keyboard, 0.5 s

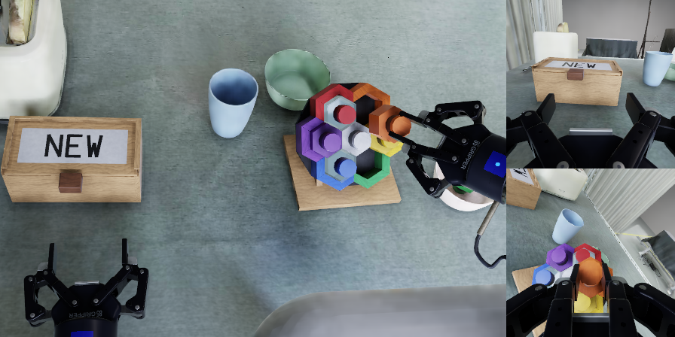R 291 652 507, -66 36 66, 39 -58 71, 27. L -118 765 364, -11 1 99, 99 -5 11, 88. Camera 845, 11 83 54, 99 -13 0

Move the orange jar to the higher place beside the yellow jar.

R> a2 f9 w18 x27
